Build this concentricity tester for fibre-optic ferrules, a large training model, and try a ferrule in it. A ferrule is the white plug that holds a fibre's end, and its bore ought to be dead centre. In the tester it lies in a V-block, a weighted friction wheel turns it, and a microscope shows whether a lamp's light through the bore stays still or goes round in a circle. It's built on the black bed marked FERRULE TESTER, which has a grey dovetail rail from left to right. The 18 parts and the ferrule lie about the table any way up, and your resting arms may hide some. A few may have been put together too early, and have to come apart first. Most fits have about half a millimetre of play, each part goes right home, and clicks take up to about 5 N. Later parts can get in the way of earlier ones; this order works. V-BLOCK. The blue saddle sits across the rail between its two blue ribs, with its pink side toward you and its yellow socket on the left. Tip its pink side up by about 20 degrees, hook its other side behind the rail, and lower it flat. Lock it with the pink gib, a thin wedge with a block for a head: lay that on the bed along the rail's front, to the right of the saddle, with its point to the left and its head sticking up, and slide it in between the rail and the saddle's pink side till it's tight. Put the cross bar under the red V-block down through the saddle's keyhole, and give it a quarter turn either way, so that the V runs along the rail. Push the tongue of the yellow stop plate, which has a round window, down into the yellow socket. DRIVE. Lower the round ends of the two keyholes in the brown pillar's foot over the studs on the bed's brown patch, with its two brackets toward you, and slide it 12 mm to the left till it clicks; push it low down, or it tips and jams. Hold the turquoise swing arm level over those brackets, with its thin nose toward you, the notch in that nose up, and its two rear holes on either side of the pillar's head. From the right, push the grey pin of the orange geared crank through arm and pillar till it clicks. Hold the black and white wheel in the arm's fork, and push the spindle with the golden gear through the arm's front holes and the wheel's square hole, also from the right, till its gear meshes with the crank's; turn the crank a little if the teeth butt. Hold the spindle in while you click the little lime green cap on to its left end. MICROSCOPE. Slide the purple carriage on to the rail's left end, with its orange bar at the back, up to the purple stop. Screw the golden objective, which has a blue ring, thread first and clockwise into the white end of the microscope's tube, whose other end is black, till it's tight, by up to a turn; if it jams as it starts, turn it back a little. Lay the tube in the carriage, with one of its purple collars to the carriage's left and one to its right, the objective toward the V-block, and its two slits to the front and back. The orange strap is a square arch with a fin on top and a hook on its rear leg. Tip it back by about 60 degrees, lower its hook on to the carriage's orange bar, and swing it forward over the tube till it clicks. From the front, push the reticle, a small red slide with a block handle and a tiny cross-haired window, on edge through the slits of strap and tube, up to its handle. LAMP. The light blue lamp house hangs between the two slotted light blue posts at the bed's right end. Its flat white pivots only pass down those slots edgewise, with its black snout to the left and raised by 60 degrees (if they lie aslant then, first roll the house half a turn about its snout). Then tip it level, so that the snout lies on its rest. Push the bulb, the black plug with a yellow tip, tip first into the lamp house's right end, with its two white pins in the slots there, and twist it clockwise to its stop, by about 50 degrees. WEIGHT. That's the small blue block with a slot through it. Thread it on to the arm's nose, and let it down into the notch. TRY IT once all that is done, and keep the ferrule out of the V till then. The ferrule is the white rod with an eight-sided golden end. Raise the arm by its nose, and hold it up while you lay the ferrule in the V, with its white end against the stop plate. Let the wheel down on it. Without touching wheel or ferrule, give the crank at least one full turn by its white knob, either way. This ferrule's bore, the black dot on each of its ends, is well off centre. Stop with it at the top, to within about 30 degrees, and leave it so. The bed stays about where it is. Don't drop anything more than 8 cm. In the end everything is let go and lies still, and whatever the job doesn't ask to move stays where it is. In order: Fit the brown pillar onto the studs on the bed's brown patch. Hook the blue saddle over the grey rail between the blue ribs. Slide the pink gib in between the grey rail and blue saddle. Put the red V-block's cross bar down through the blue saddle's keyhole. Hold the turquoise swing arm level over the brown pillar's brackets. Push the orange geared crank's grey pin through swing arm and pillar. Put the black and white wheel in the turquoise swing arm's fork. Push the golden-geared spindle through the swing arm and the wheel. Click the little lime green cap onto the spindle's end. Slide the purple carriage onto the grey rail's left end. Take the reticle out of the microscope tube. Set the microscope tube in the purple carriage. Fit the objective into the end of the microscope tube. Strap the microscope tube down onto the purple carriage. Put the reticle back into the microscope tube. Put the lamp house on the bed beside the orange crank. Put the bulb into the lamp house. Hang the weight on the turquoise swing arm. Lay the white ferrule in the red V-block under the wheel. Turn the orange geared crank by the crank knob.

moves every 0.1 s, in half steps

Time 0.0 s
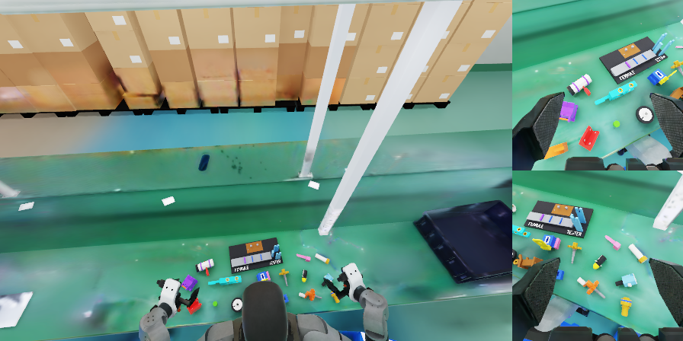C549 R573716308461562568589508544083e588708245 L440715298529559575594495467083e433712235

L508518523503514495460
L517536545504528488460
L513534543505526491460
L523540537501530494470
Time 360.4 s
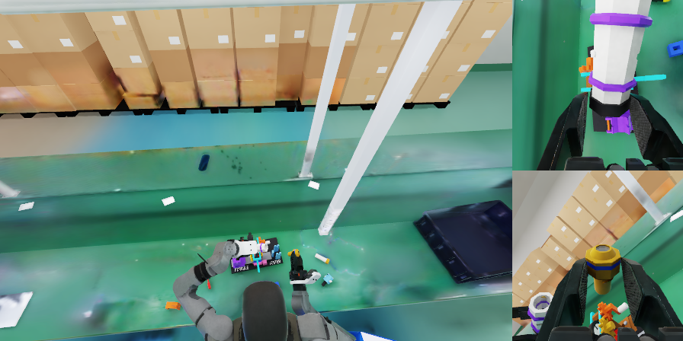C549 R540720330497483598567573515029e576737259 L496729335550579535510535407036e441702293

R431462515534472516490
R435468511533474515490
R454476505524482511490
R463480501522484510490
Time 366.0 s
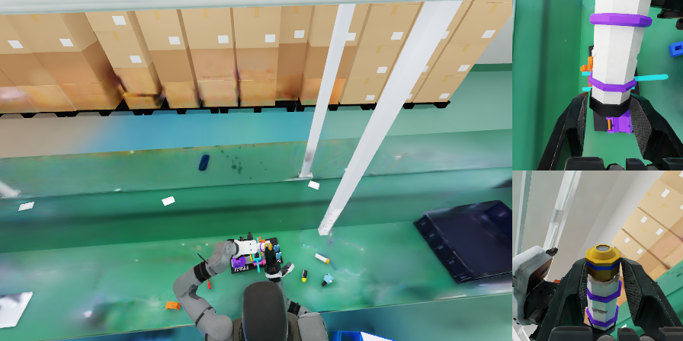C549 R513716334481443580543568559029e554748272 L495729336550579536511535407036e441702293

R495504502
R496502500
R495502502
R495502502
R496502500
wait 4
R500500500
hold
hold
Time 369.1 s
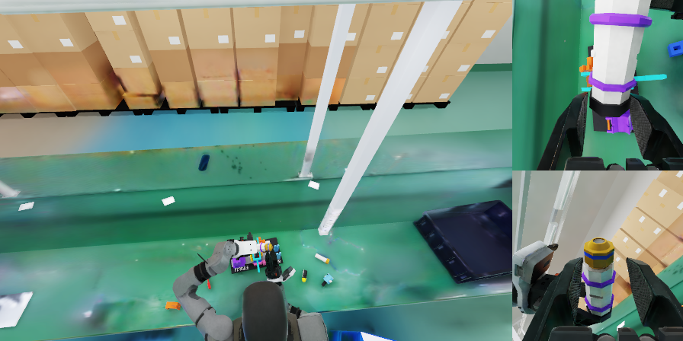C549 R515720330481444580544568558041e556748268 L496729336550579535510535407036e441702293

R513492475516500479509
R511484479520498472505
R510480478521498470500
R502482476522496467500
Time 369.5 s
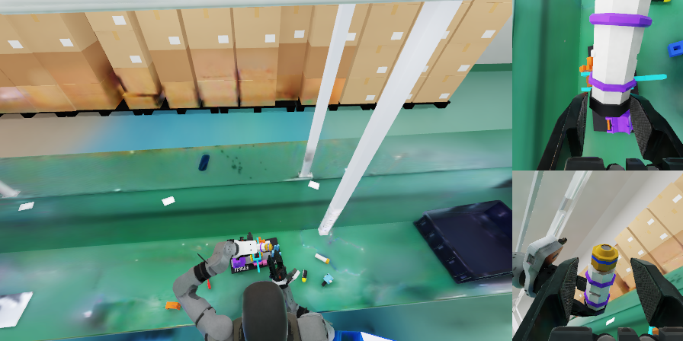C549 R517718327470440574554554565048e563745268 L496729336550579535510535407036e441702293

R496482473523496465500
R489486474523496465500
R484488471524496463500
R480494473524496463500
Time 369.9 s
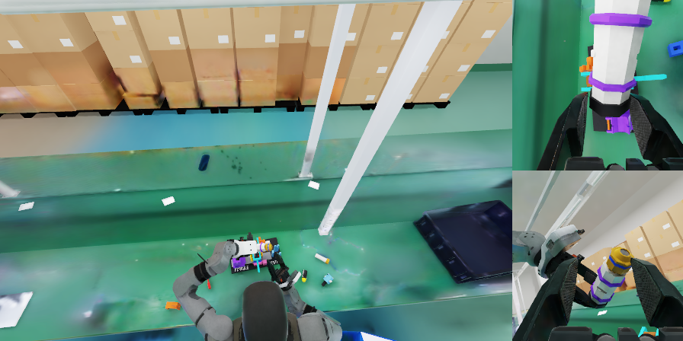C549 R515716323455438565561532573048e569742268 L496729336550579535510535407036e441702293

R478498473524496463500
R478506474524496463500
R477508476524498463500
R476514478524498463500
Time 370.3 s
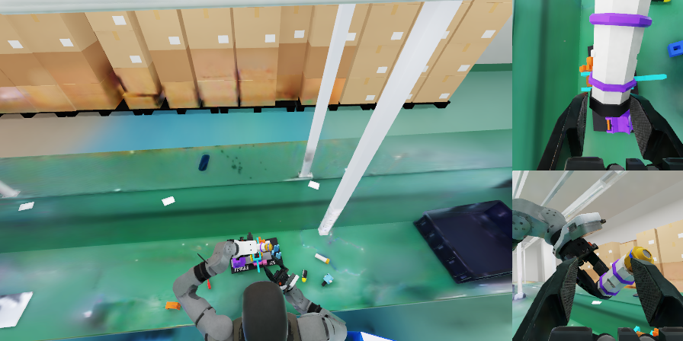C549 R511716319441441555563507577048e573740269 L496729336550579535510535407036e441702293

R475520480524500463500
R478524481527500462500
R477530483528502461500
R481534485530502462500
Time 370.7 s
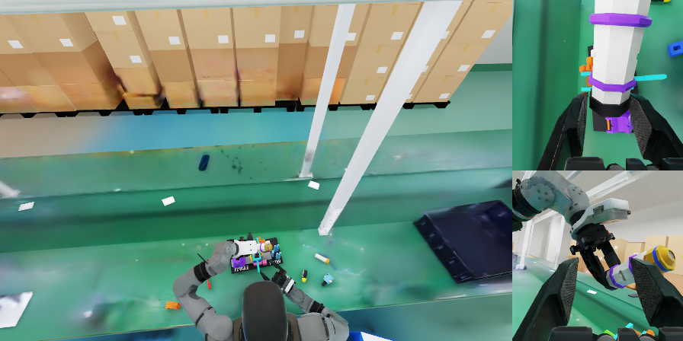C549 R507720315428447545561481577048e574738269 L496729336550579535510535407036e441702293

R482534488532502462500
R485538490533502463500
R489538492533502463500
R492538494534504466500
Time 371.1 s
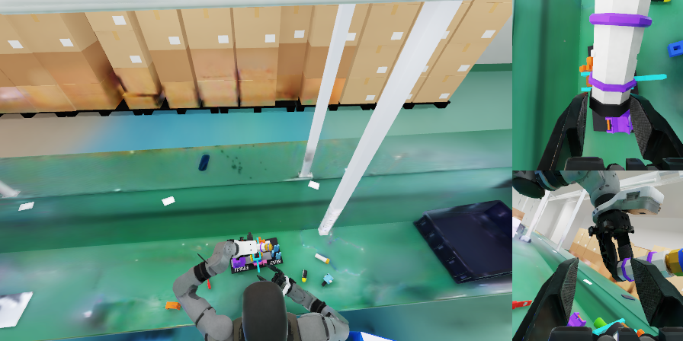C549 R504727312417456536554455570048e574738270 L496729336550579535510535407036e441702293

R496536495537504470500
R498534499538504471500
R501532503538504472500
R503520504526504482500
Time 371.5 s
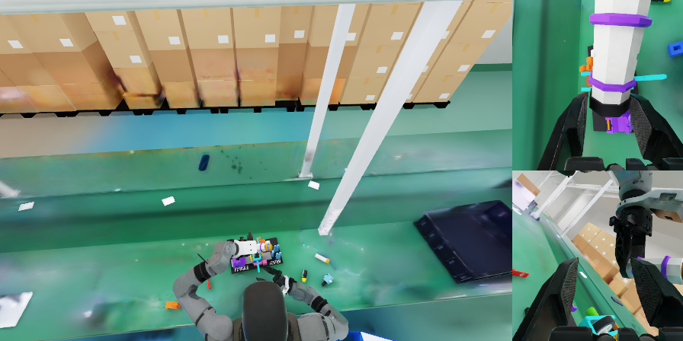C549 R503733311410465527544431557048e574738271 L496729336550579535510535407036e441702293

R506518506524504485500
R506514506523502487500
R508516506525502488500
R506510506515502492500
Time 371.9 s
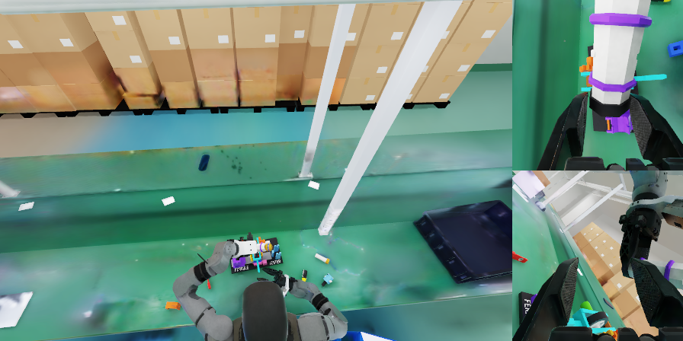C549 R504736311408469523539421548048e574738272 L496729336550579535510535407036e441702293

R508508506515502492500
R508506506517502493500
R510508507521502491500
R510510507521502491500
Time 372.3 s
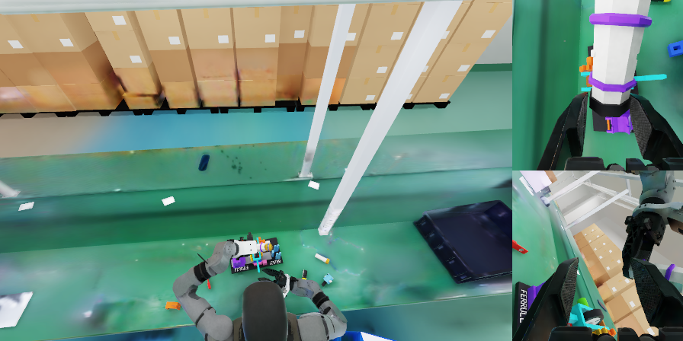C549 R504738311406472519534414539048e573738273 L496729336550579535510535407036e441702293

R510506507514502494500
R507502508505502498500
R505496507
R503494506
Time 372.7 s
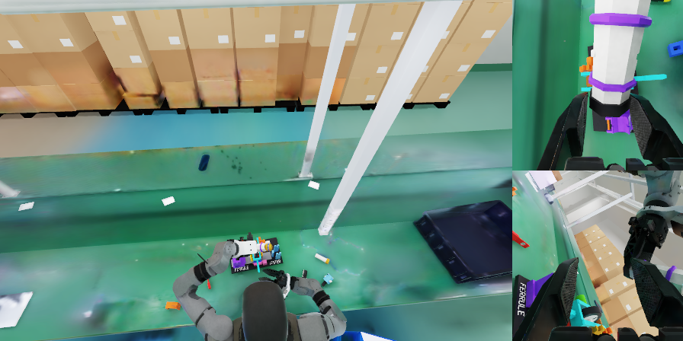C549 R505739311405473518532412535048e573738274 L496729336550579535510535407036e441702293

R503494506
R503494506
R503494506
R502496505
R503498504
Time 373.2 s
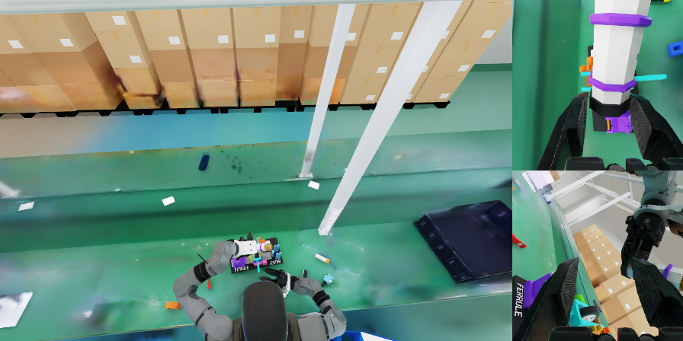C549 R505738312406472519533412535048e573738274 L496729336550579535510535407036e441702293

hold
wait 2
R506508501515498492500
R510514503530498487500
R515520501542494482500
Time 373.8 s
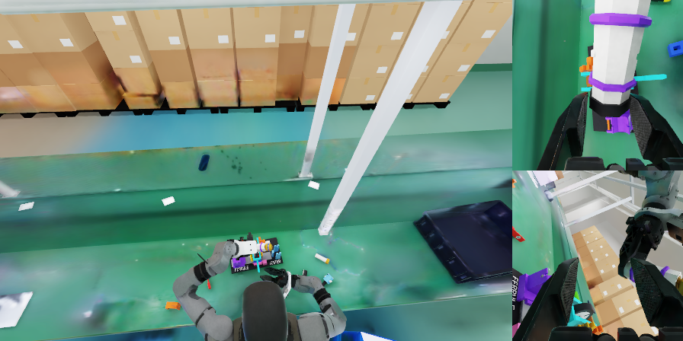C549 R506739313405474515529408526048e573738275 L496729336550579535510535407036e441702293

R518522501544494481500
R520520501544490481500
R521520502542490482500
R524516502542488482500
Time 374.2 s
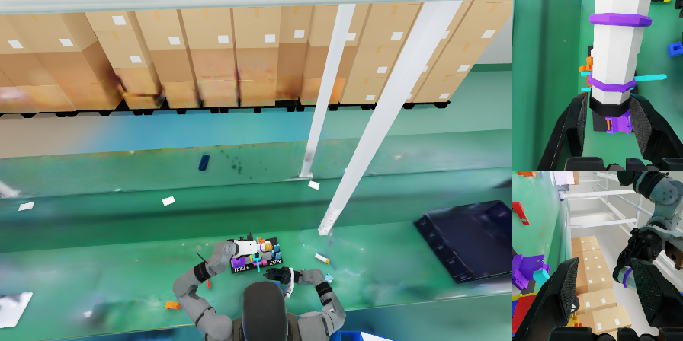C549 R510741313402481504519402502048e573736280 L496729336550579535510535407036e441702293

R526516503542488482500
R529512502543486483500
R527508501543486484500
R527506501541484483500
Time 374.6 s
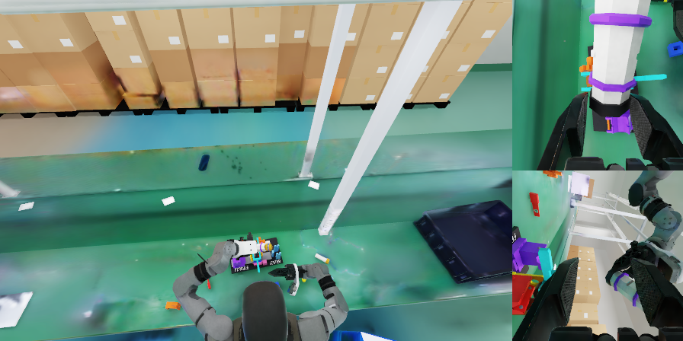C549 R515742314401491492511403479048e576731283 L496729336550579535510535407036e441702293

R527504501541482483500
R528502504542482482500
R529502502542482482500e523446521
R528498504542482482500e521442520
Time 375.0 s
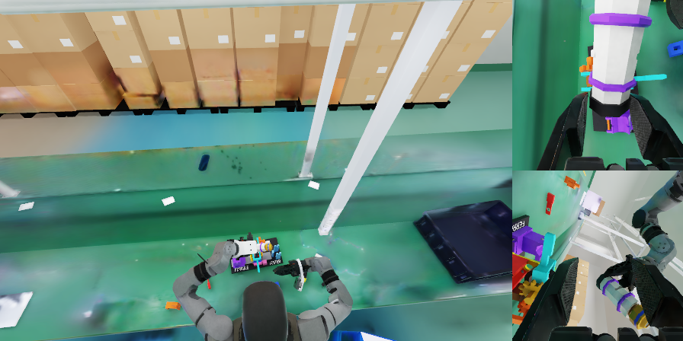C549 R520742315402505481504410456048e579725287 L496729336550579535510535407036e441702293

R528496504539482482500
R522492505538482484500
R527492510540484481500
R525488513543486480500
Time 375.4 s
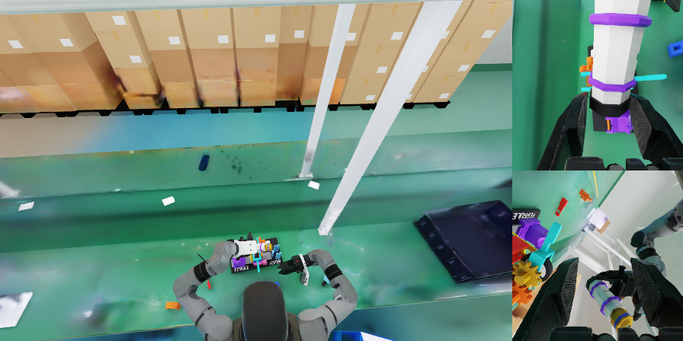C549 R524740316406520474501422437048e581717289 L496729336550579535510535407036e441702293

R523484517543486480500e511446508
R516480520544488481500e510444507
R511478522543492483500
R503476524542496486500
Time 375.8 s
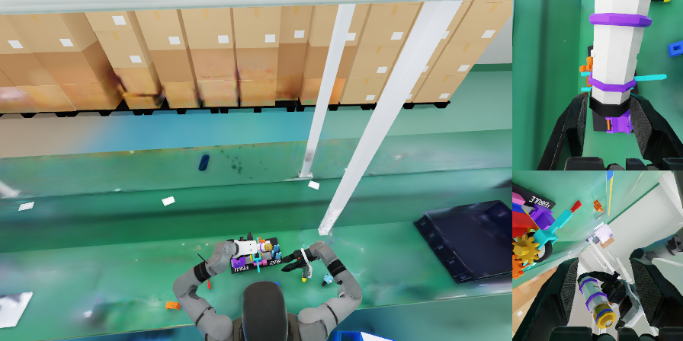C549 R526736319410536474499440420048e582708291 L496729336550579535510535407036e441702293

R500470530546498486500
R494462536550502488500
R491456538551504489500e505454496
R483450541549508493500e503454495
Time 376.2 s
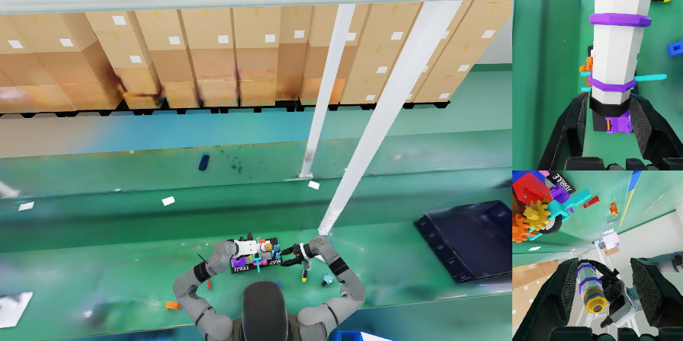C549 R525729325414549487495466406048e583703290 L496729336550579535510535407036e441702293

R477448538547510498500
R474454531538510500500
R474448531539512503500
R472440530538514505500
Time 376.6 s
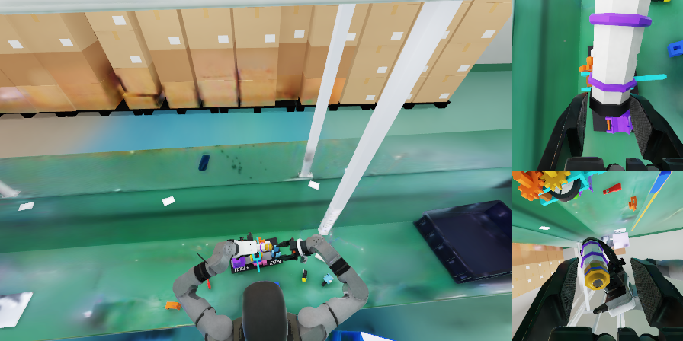C549 R520722330413550502490487401048e583698290 L496729336550579535510535407036e441702293

R470436530536516508500
R480452521526510507500e499480497
R492472514514506503500e499484497
R501490510506504501500
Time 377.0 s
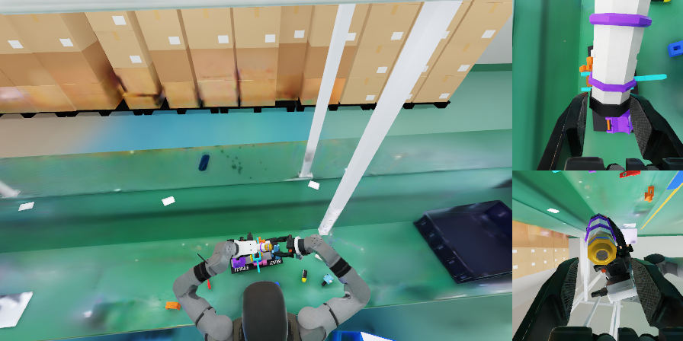C549 R517716332412547511486498401048e583695289 L496729336550579535510535407036e441702293

R502498508
R502494508
R504494509
R505496507
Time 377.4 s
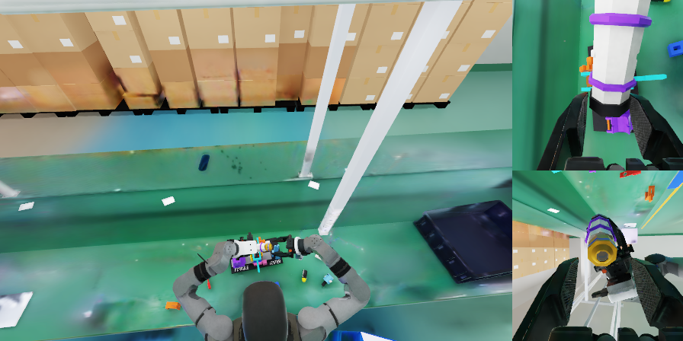C549 R517716332412546512486499401048e583695289 L496729336550579535510535407036e441702293

R503496506
R503496504
hold
hold
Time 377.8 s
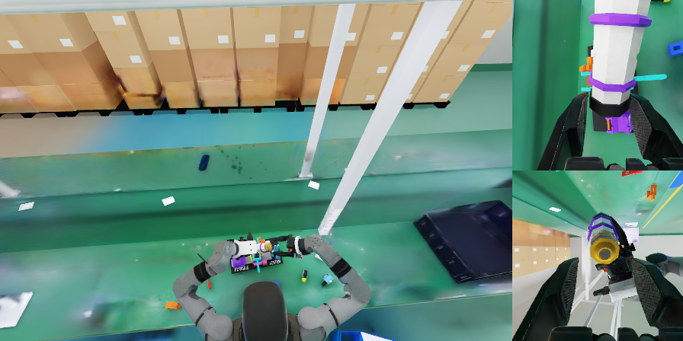C549 R517715332412546513485499401048e583695289 L496729336550579535510535407036e441702293

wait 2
R493504501497502501500
R487510502493502501500
R483512502493502501500
R481512501
